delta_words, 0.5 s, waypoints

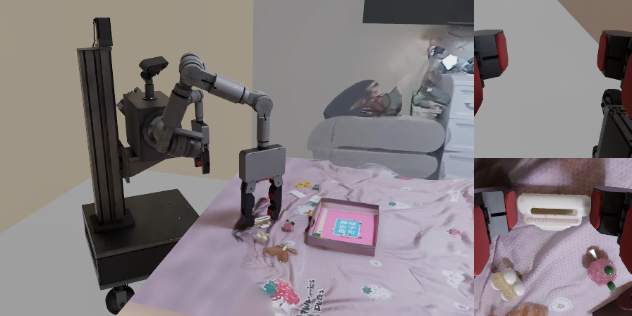R 94 833 1600, 0 100 0, 87 0 49, 88. L -211 1019 2614, 2 100 -1, 38 -1 -92, 106. Base. Head -52 38. Camera 859, 0 34 94, 100 0 0

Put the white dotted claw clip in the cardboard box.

R right 1 down 1 near 1 tipaway 0 close 36 L up 1 tipaway 0 B500500500 E501500
